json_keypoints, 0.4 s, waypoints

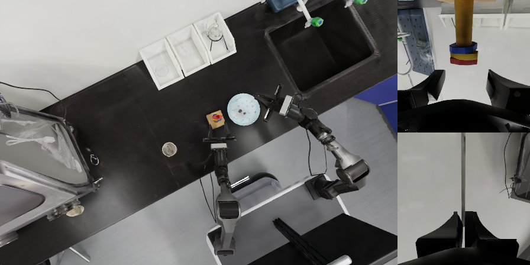R 560 -117 346, 78 63 2, -63 78 -1, 2. L 539 57 144, 91 -41 8, 41 91 0, 61. Camera 461 208 1237, 8 -4 -100, -45 -89 0
{"right": {"points": [466.6, -192.4, 344.2, 566.9, -125.7, 346.2, 553.1, -108.6, 345.9]}, "left": {"points": [430.1, 106.0, 133.9, 555.8, 94.1, 143.8, 522.6, 20.1, 143.9]}}

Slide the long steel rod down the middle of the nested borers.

{"right": {"points": [486.7, -123.9, 338.0, 587.0, -57.3, 339.8, 574.6, -41.6, 339.5]}, "left": {"points": [388.0, 141.1, 183.7, 514.0, 129.1, 190.1, 480.4, 54.6, 190.2]}}
